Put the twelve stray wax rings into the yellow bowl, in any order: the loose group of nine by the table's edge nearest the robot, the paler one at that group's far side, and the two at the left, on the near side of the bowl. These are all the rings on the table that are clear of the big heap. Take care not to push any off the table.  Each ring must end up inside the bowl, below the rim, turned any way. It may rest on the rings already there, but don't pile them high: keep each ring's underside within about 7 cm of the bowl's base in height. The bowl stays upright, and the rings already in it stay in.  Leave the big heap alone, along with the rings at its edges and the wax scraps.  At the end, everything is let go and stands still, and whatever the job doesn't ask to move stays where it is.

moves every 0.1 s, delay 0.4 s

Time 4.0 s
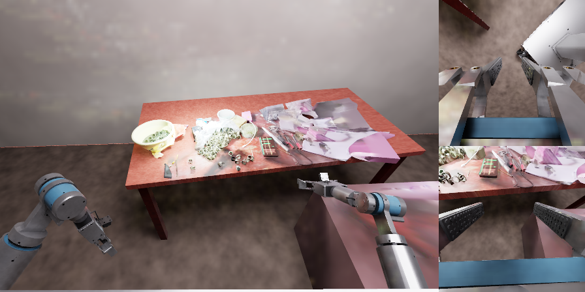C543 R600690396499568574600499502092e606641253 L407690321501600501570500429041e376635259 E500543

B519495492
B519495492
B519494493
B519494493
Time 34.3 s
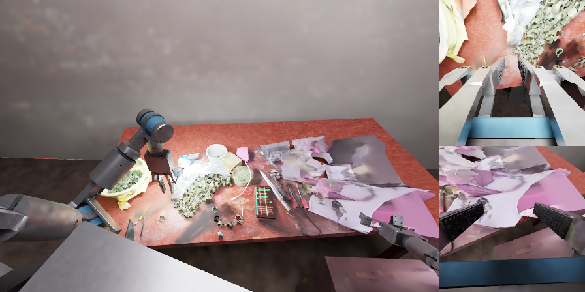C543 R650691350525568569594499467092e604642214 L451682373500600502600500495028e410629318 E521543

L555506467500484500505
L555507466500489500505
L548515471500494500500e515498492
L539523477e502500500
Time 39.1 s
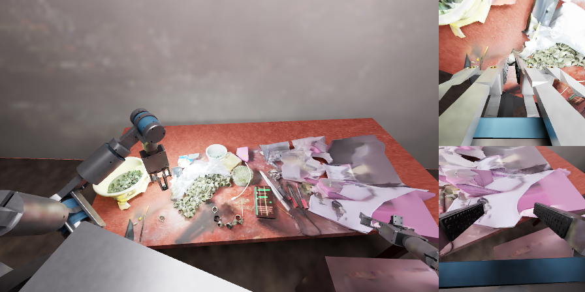C543 R650691350525568569594499467092e604642214 L440682382500600505589498546013e395623323 E521543

L450503533501499501490
L453509531
L468522523
L481533515501499500490e503505497
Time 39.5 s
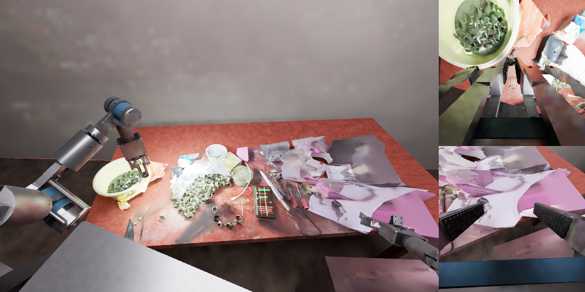C543 R650691350525568569594499467092e604642214 L416681397500600508589497546013e383616326 E521543

L492531508e506508495
L498526503
L499518501
L499512500
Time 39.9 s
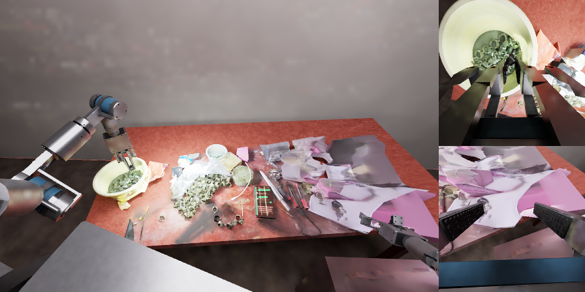C543 R650691350525568569594499467092e604642214 L398687409499600509588497547013e378610328 E521543

L500506500500500500514
L500502500500500500512
L500500500500500500510
hold
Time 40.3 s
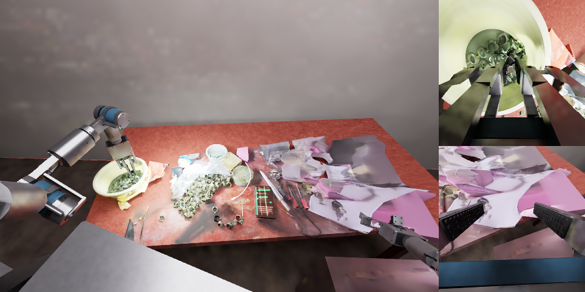C543 R650691350525568569594499467092e604642214 L397697411499600509588497548013e380613327 E521543

hold
hold
L500493500
L500485499
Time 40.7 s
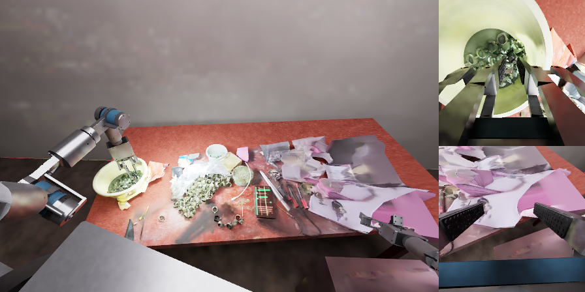C543 R650691350525568569594499467092e604642214 L397698411499600509588497548023e380613327 E521543

L502471496
L504460493
L515465481499502500500
L525473469499503500500
L534488459498503499508
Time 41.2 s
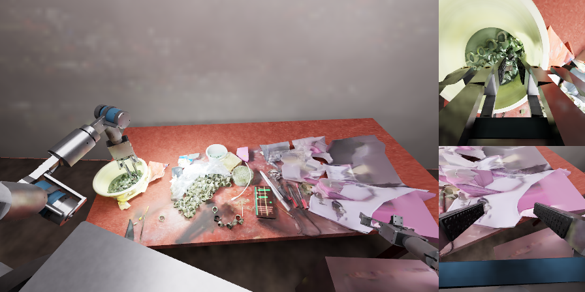C543 R650691350525568569594499467092e604642214 L398694410499600509588497547023e380613327 E521543

L540499452497503499508
L540508450497503500509
L540511451498504500506
L539516452497503500507
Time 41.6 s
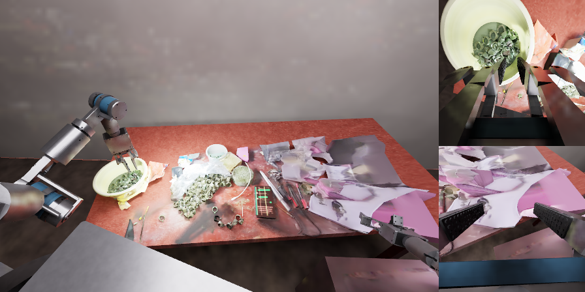C543 R650691350525568569594499467092e604642214 L405680400499600508589497545024e379614325 E521543

L539521452497503500505e522526475
L534528459498503499505e520525472
L528535466
L516535480
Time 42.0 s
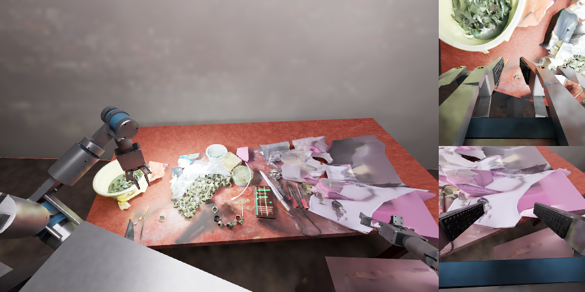C543 R650691350525568569594499467092e604642214 L423683379500600504591498542034e383624317 E521543

L506534491
L502524497
L500515499
L500507500
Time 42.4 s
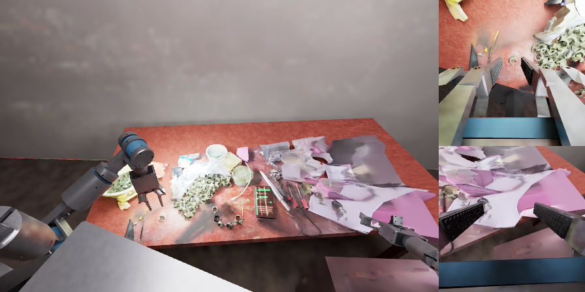C543 R650691350525568569594499467092e604642214 L436696363501600502592499539039e390633307 E521543

hold
hold
hold
L501503500
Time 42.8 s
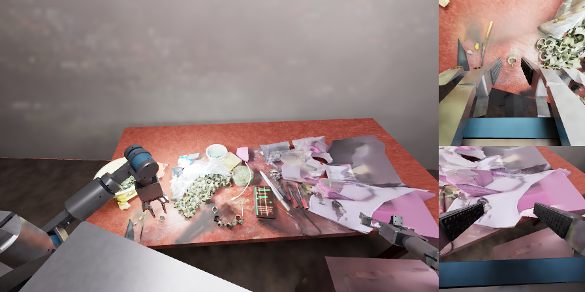C543 R650691350525568569594499467092e604642214 L437705362501600502592499540039e390635303 E521543

L502507500499501501500
L501510500
L501512500
L500511500
L500510500
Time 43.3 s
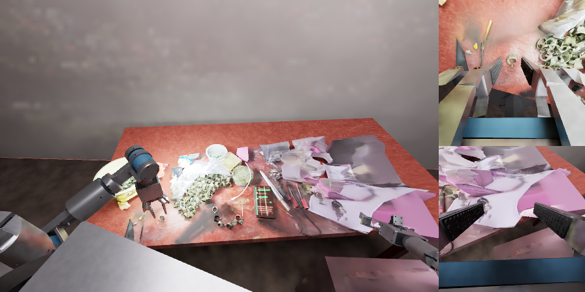C543 R650691350525568569594499467092e604642214 L437706362500600501592499539039e390635303 E521543

L500507500
L500504500
L500502500500500500476
L500501500500500500476
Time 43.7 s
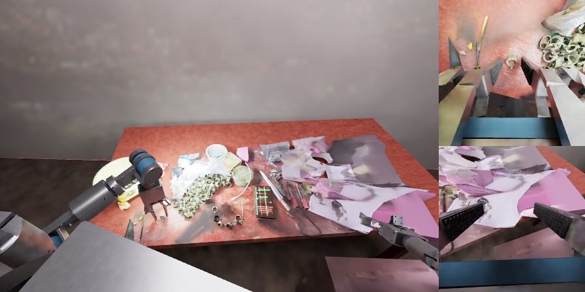C543 R650691350525568569594499467092e604642214 L438711362500600501592500539039e390635303 E521543

L500501500500500500486
L500500500500500500493
L500500500500500500493
L500500499500500500493
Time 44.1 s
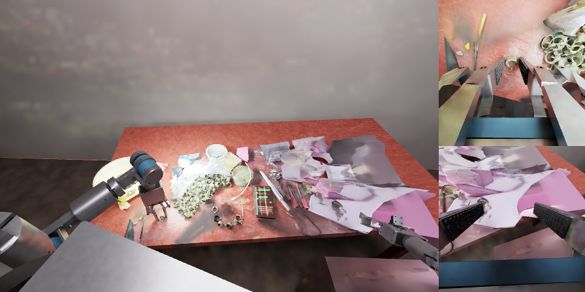C543 R650691350525568569594499467092e604642214 L438713362500600501592500539026e390636302 E521543

L500492500
L500485500
L499470500
L499458501
L487452507
L476450513
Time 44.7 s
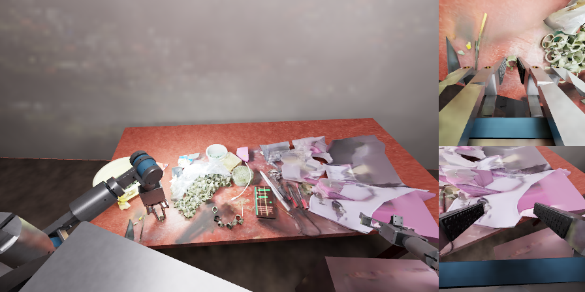C543 R650691350525568569594499467092e604642214 L438711362500600501592500538022e390635303 E521543

L461461521
L452472528e482485512
L446481529e480485509
L445485530
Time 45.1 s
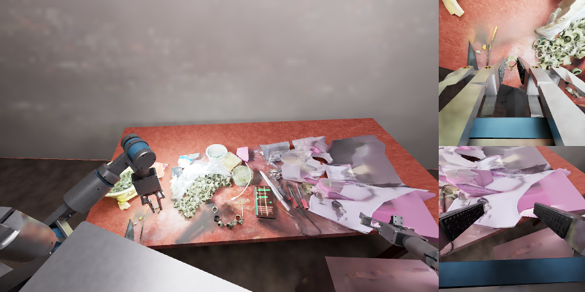C543 R650691350525568569594499467092e604642214 L435693363500600500592500538022e390632308 E521543

L444490530
L443494531
L444497530
L444499530
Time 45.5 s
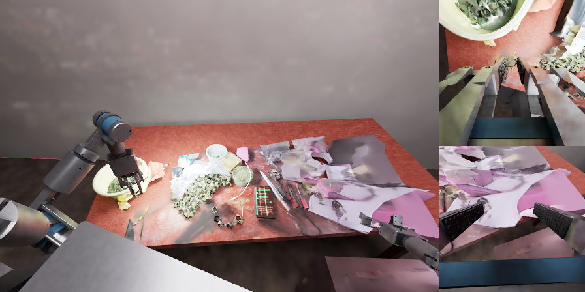C543 R650691350525568569594499467092e604642214 L414682375500600500593500538022e382625314 E521543

L453510525
L462521521
L477532513
L490539506
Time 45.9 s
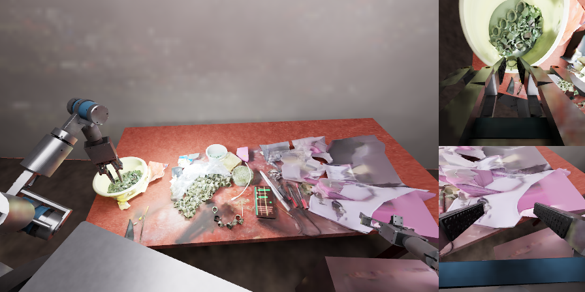C543 R650691350525568569594499467092e604642214 L389681388500600500593500537022e372617318 E521543

L497533502
L499526500
L500517500
L500511499
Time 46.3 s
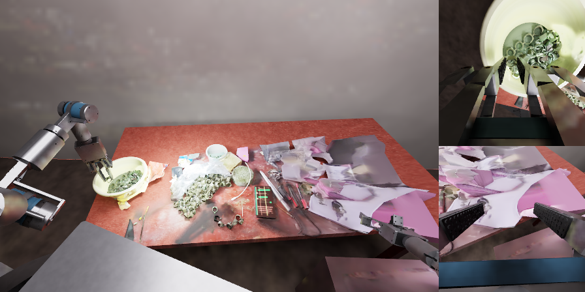C543 R650691350525568569594499467092e604642214 L375691396500600501592500538022e368612320 E521543

L500506500501500500514
L500502500500500500512
L500501499500500500508
hold
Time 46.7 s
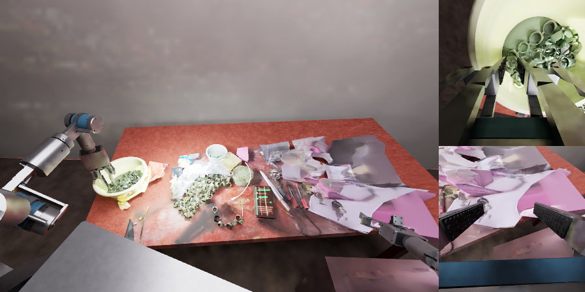C543 R650691350525568569594499467092e604642214 L375701396500600501592500539022e370614319 E521543

hold
hold
hold
L500491501
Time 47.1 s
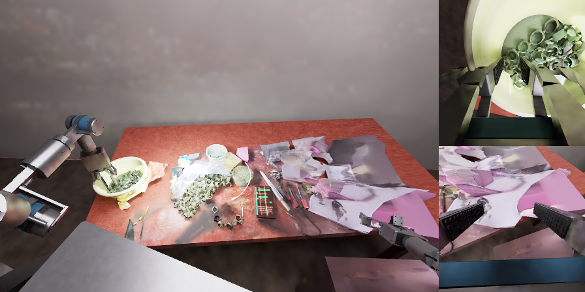C543 R650691350525568569594499467092e604642214 L375702396500600501592500538033e370615318 E521543

L500483500
L501468499
L502455499
L516457497500501500500
L530464495500502500500
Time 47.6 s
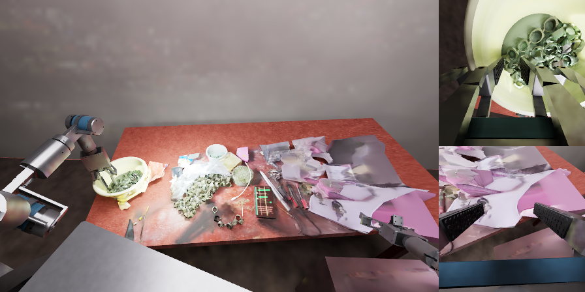C543 R650691350525568569594499467092e604642214 L375700396500600501593500538033e370615318 E521543

L547479492500504499500
L560493489500506499500
L566499487500508500500
L566500487500509500500
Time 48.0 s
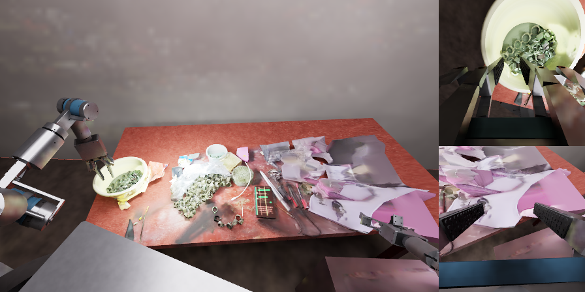C543 R650691350525568569594499467092e604642214 L379683395499600501593500538033e369612320 E521543

L567503487500510500500
L566505487500510500500
L566506487500510500506e539511505
L565507487500510500506e541510504
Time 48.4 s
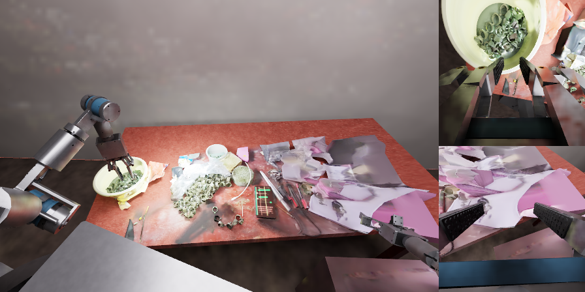C543 R650691350525568569594499467092e604642214 L405680390500600501596500529033e378616322 E521543

L567508487500510499505
L566508487500510499500
L567508487500509500500
L566508487500508500500
